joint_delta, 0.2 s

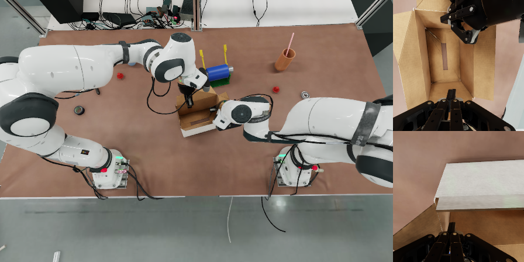R joints -8 -17 71 -152 -30 164 -100, 269 -102 161, 49 12 -87, -23 97 1, 1. L joints -14 5 -46 -118 -10 115 23, 236 52 243, -25 -3 -97, -94 -21 25, 3. Camera -151 9 1051, 30 1 -95, -1 -100 -1

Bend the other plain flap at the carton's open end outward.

R500500500500500500500501 L503411500387448558537499
